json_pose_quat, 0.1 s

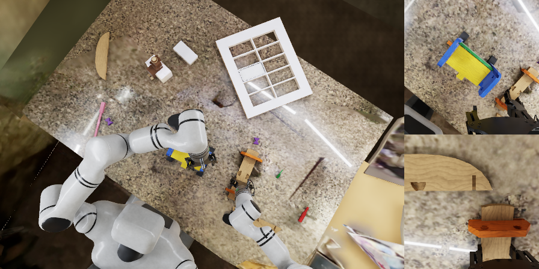R 317 -228 16, 26 3 -97, -9 100 0, 50. L 298 -59 231, -18 -18 -97, 68 -73 1, 61. Camera 292 -54 1163, 10 5 -99, 48 -88 1
{"right": {"position": [0.317, -0.228, 0.016], "rotation": [0.131, -0.045, 0.990, 0.007], "gripper": 0.050}, "left": {"position": [0.298, -0.059, 0.231], "rotation": [0.053, 0.923, 0.362, -0.119], "gripper": 0.061}}

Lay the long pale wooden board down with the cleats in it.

{"right": {"gripper": 0.062}, "left": {"gripper": 0.062}}
